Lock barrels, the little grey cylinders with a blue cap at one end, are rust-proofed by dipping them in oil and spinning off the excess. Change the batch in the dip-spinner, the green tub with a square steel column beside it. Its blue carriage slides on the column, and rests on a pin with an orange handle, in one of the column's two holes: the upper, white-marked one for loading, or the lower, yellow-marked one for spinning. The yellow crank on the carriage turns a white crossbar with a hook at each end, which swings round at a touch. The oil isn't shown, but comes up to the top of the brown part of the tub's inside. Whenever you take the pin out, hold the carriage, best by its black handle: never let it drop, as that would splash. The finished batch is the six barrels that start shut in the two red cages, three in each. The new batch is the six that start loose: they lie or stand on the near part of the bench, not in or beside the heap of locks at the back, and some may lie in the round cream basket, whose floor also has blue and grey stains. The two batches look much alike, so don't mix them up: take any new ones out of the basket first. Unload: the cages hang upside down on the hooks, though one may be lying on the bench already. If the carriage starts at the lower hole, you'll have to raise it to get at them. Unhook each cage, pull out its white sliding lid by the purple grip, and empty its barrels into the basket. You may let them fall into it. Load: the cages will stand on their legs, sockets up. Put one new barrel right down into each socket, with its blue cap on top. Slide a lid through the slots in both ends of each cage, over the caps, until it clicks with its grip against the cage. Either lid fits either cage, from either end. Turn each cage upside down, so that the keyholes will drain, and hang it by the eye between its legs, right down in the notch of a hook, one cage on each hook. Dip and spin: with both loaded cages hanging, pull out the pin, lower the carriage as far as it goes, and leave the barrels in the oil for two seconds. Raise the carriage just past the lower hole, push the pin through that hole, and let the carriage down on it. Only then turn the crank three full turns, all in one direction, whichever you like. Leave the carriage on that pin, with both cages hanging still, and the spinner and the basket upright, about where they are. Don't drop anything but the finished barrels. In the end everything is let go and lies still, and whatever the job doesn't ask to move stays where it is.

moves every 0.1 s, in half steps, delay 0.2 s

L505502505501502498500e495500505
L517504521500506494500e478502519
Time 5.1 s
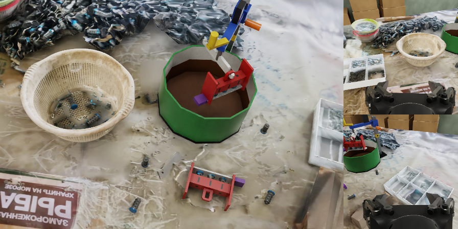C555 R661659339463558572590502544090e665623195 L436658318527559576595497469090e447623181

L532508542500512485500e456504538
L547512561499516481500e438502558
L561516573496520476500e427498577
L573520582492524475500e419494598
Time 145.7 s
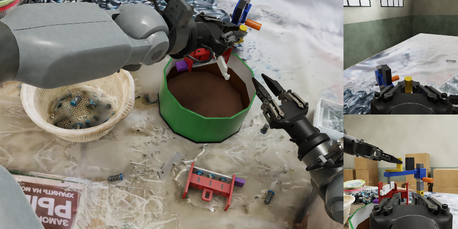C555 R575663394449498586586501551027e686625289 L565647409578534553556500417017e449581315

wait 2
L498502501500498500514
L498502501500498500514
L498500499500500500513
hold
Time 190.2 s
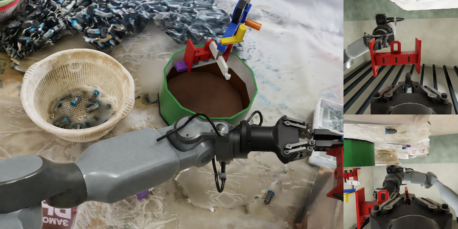C555 R606669331403500522478499403005e688627236 L610650349596472491509500600014e465655310

L517508499496500499490e520528487
L515508500e519530484
L513506499497498497490
L510504501
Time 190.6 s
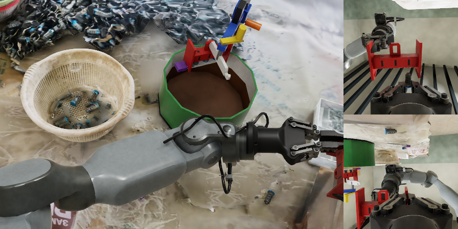C555 R606669331403500522478499403005e688627236 L613651349595471491510501600014e468658309

L511504499
L506504500
L504506499e511518489
L504510499e513522485
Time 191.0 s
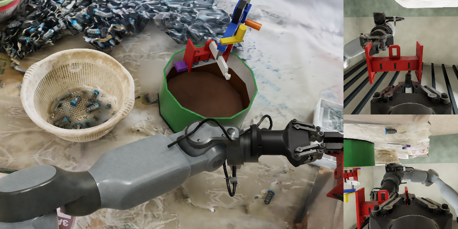C555 R606669331403500522478499403005e688627236 L615651349595470492509502600014e470661308

L502508499
L500508500
L500510500
L501510498
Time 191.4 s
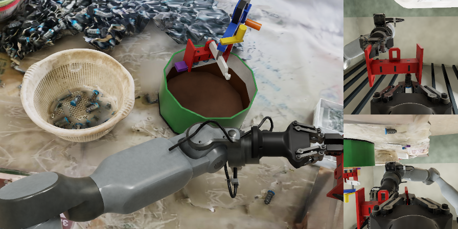C555 R606669331403500522478499403005e688627236 L616652349595470492509502600014e471663306

L501512498
L501512498e510516488
L501514498e510518486
L500510500
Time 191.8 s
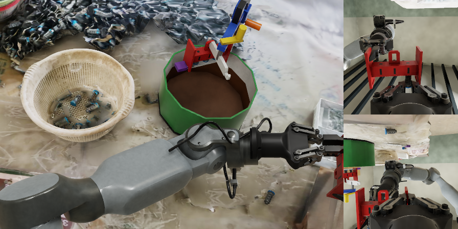C555 R606669331403500522478499403005e688627236 L616654349595470492509502600014e472664306

L500508500
L501504498
hold
hold
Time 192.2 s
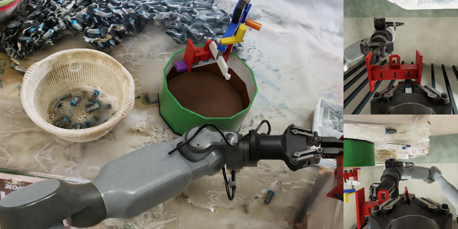C555 R606669331403500522478499403005e688627236 L616656349595470492509502600014e473666304

hold
L501502498501500498514
L501500498501500498508
L500502500500500500506
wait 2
